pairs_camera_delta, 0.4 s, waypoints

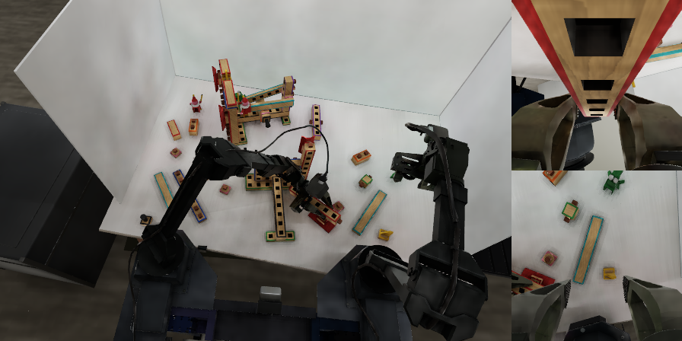R 416 31 828, 8 34 94, 93 32 -19, 55. L 228 132 988, 67 69 26, 66 -72 22, 31. Camera 996, 1 -50 -87

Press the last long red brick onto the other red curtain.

R: position x=+0 y=+0 z=+0 grip=+1 | L: position x=+1 y=+9 z=+6 rotation rx=-0.4 ry=-0.2 rz=+0.7 grip=-31
